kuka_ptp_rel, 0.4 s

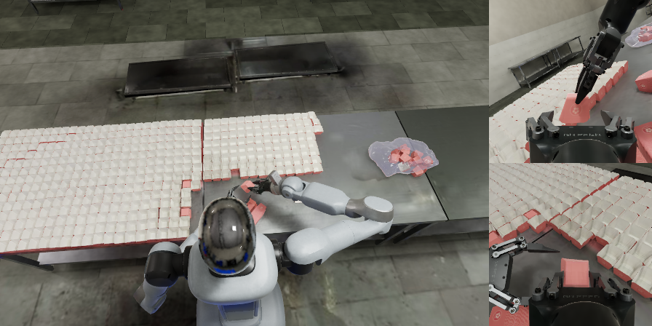R joints 2 23 -68 117 77 -24 3, 448 -104 156, 44 58 -69, 73 -68 -11, 41. L joints 80 -67 4 -114 12 15 4, 427 -70 143, 75 -62 -24, -66 -65 -36, 79. Camera -186 -28 1428, 52 -4 -85, -7 -100 0

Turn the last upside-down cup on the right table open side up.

R: PTP_REL {A1 -0.44, A2 0.21, A3 -0.08, A4 1.82, A5 0.54, A6 -0.08, A7 2.27}
R: GRIP(39.2)
L: GRIP(80.0)
